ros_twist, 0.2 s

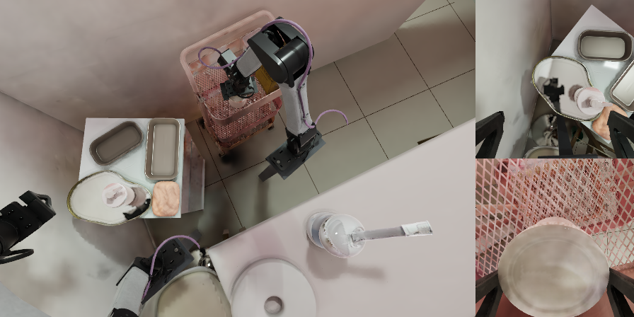R 329 -323 33, 14 -8 -99, -43 -90 1, 89. L 272 349 422, 45 -3 -89, -3 -100 1, 90. Camera 2 -3 969, 12 -14 -98, -65 -76 3

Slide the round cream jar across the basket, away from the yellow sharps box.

right_twist: {linear: {x: 0.008, y: -0.003, z: -0.028}, angular: {x: 0.00, y: 0.00, z: 0.00}}
right_gripper: {position: 0.090}
left_twist: {linear: {x: 0.000, y: 0.000, z: 0.000}, angular: {x: 0.00, y: 0.00, z: 0.00}}
left_gripper: {position: 0.090}
